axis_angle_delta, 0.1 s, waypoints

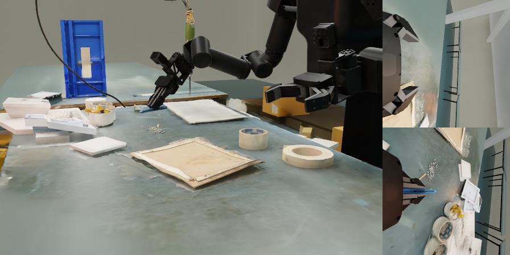R 511 -352 70, 64 28 -71, 40 -92 0, 15. L 429 400 201, 95 18 -25, 19 -98 1, 107. Camera 860 1074 346, -32 -91 -24, -94 33 0

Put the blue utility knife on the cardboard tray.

right position: 0.4 6.5 0.9; rotation: -0.10 -0.79 -0.61 0.3; gripper: 0.0
left position: 0.0 -0.1 0.0; rotation: 0.37 -0.41 -0.84 0.9
